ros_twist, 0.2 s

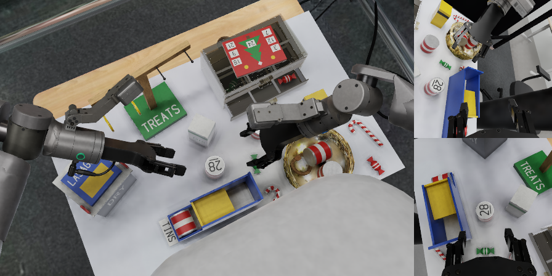R 274 -143 167, 15 67 -72, 96 -27 -5, 60. L 296 16 265, -44 -75 -49, -71 -5 71, 62. Camera 123 31 1012, 24 -12 -96, -44 -90 0

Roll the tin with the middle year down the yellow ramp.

right_twist: {linear: {x: 0.035, y: 0.091, z: -0.017}, angular: {x: 0.11, y: -0.10, z: 0.69}}
right_gripper: {position: 0.059}
left_twist: {linear: {x: 0.001, y: 0.004, z: -0.001}, angular: {x: 0.00, y: 0.00, z: 0.00}}
left_gripper: {position: 0.063}
